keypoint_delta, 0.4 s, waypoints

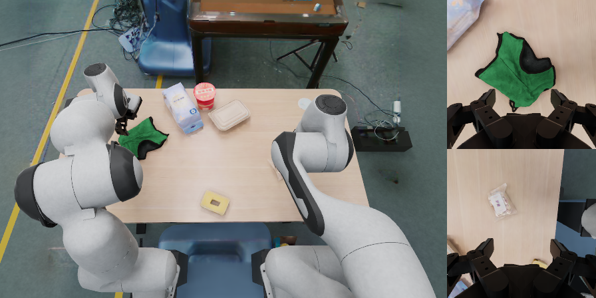R 258 805 339, 1 100 0, 3 0 -100, 85. L -377 943 552, 3 100 -2, -22 -1 -98, 85. Camera 1105, 2 91 42, 100 -2 0

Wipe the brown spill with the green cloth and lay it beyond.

L505489494491501500491499509
